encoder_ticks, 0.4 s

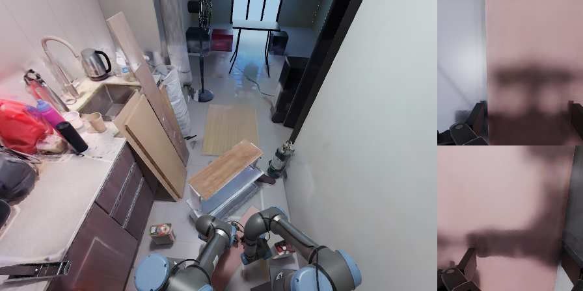R joints -65 -222 -62 16 103 62, 329 -196 13, -7 22 -97, -61 -78 -13, 88. L joints -112 -222 -43 5 80 14, 387 -78 14, 9 -23 -97, -61 -78 12, 87. Camera -65 62 1732, 66 3 -75, 8 -100 3
1309,-473,1338,2225,3222,2752,88,778,-483,1559,2110,2960,2210,87

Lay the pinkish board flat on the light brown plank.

1314,-479,1351,2217,3222,2757,88,772,-491,1572,2105,2961,2204,87
